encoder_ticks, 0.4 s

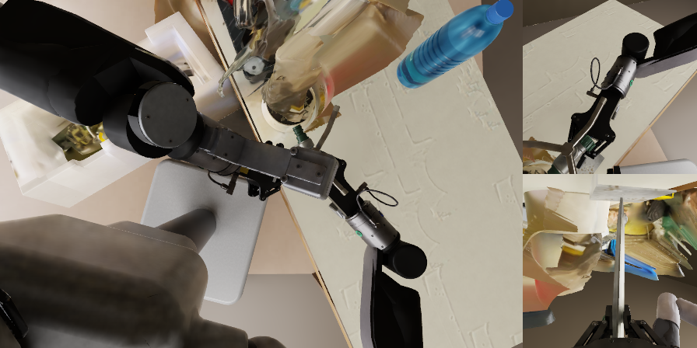R joints -58 49 26 -109 -130 24 -55, 278 -237 141, 54 84 -6, -84 54 -1, 12. L joints -87 13 86 -115 -101 53 14, 220 -205 216, -5 -63 -77, -100 7 1, 0. Camera 194 -151 717, 5 -3 -100, 26 -96 4
1386,2610,2348,803,563,2320,1419,12,1053,2194,3027,734,903,2651,2204,0

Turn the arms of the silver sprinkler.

1382,2612,2347,805,559,2315,1421,0,1013,2229,3058,869,1092,2633,1932,0
